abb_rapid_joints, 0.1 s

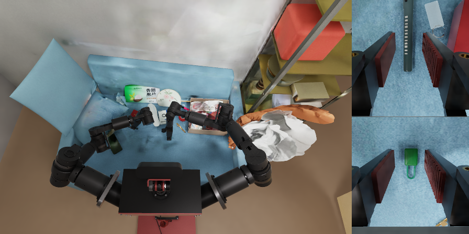R joints -26 87 30 -56 58 79 -23, 402 -14 34, 2 3 -100, 100 1 2, 35. L joints 34 89 -39 -62 -33 104 -142, 485 266 50, 12 38 -92, 97 -25 2, 32. Camera -178 -43 1491, 46 -1 -89, 0 -100 2
T_ROB_R: MoveAbsJ [-25.5,87.4,30.0,-55.8,58.5,79.3,-23.4], vmax, fine, tool0;
T_ROB_R: g_MoveTo 35.3;
T_ROB_L: MoveAbsJ [34.1,89.4,-38.9,-62.2,-32.6,104.2,-142.4], vmax, fine, tool0;
T_ROB_L: g_MoveTo 31.8;

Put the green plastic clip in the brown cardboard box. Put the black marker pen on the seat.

T_ROB_R: MoveAbsJ [-25.8,87.5,30.1,-55.5,58.5,78.9,-23.6], vmax, fine, tool0;
T_ROB_R: g_MoveTo 36.5;
T_ROB_L: MoveAbsJ [34.3,89.4,-38.8,-62.1,-32.4,103.8,-142.3], vmax, fine, tool0;
T_ROB_L: g_MoveTo 31.7;
